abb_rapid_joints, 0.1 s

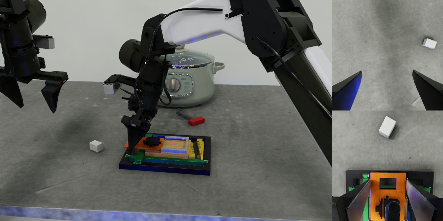R joints 49 132 112 -57 -9 -39, 316 90 38, 1 27 -96, 100 -4 -1, 56. L joints -2 77 61 -57 -1 8, 283 296 121, 26 0 -97, -16 -99 -5, 77. Camera -338 -46 368, 93 9 -37, 10 -99 0
T_ROB_R: MoveAbsJ [48.8,131.7,112.2,-57.4,-8.8,-38.5], vmax, fine, tool0;
T_ROB_R: g_MoveTo 55.9;
T_ROB_L: MoveAbsJ [-1.5,76.9,61.1,-57.3,-1.1,8.4], vmax, fine, tool0;
T_ROB_L: g_MoveTo 76.7;

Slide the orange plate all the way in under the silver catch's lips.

T_ROB_R: MoveAbsJ [48.5,131.2,111.3,-57.3,-8.8,-39.1], vmax, fine, tool0;
T_ROB_R: g_MoveTo 45.6;
T_ROB_L: g_MoveTo 76.1;
